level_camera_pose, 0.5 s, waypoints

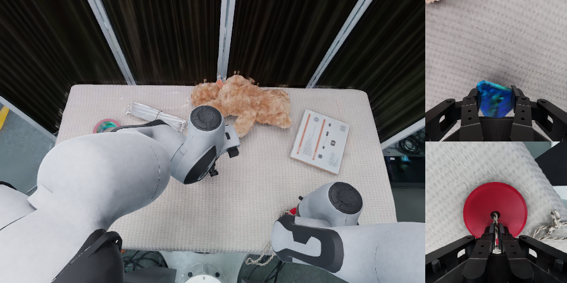R 275 875 95, 0 100 -2, -62 -1 -78, 5. L -11 842 266, 0 100 0, 31 0 -95, 39. Camera 911, 1 93 38, 100 -1 0
R569719274500600498438499422005 L497710317500600500531500405039

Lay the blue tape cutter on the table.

R569718274500600499438499422003 L497710317500600500531500405008
